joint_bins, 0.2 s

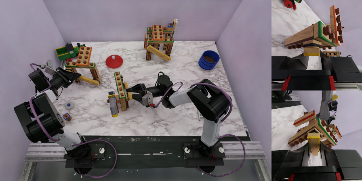R joints 38 112 46 64 -63 -56, 269 79 126, -20 98 -3, 59 14 80, 31. L joints 32 92 44 19 56 -30, 384 375 131, 86 -43 -28, -5 -61 79, 31. Camera -107 49 848, 48 -1 -88, -1 -100 0

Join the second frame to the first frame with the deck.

128 128 128 128 128 128 61 128 128 129 127 129 128 0
